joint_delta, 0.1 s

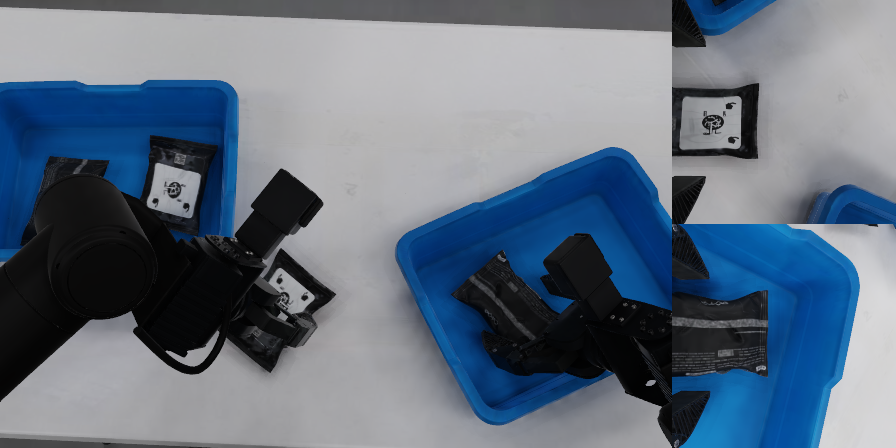R joints 2 -44 24 -107 -19 43 22, 406 -213 22, 42 41 -81, 70 -72 0, 95. L joints -28 28 -43 -104 75 78 44, 401 74 69, 32 -18 -93, -59 -80 -5, 106. Camera 134 -16 908, 39 2 -92, 5 -100 0

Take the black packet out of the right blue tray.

R495507508514506493500459 L546537475464440430453500
